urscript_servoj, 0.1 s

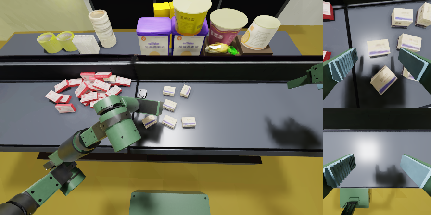R joints 165 -59 -110 -91 49 132 25, 624 -408 191, 37 0 -93, -1 -100 0, 86. L joints -129 -92 146 -110 -12 111 -54, 619 107 58, 48 -13 -87, -17 -98 5, 79. Torso joints 572. Base. Head 14 41. Camera 365 34 520, 46 3 -89, 2 -100 -2
servoj([2.8846, -1.0233, -1.9187, -1.5962, 0.8606, 2.2980, 0.4287]) # right
rq_move(0) # right
servoj([-2.2530, -1.6132, 2.5507, -1.9167, -0.2061, 1.9332, -0.9373]) # left
rq_move(19) # left
set_torso([0.572])
set_base([0.000, 0.000, 0.0000])
set_head([0.2455, 0.7135])

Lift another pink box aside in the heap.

servoj([-2.3040, -1.6410, 2.5216, -1.9301, -0.2353, 1.9831, -0.9384]) # left
rq_move(21) # left
set_base([0.000, 0.000, -0.0006])
set_head([0.2429, 0.7115])
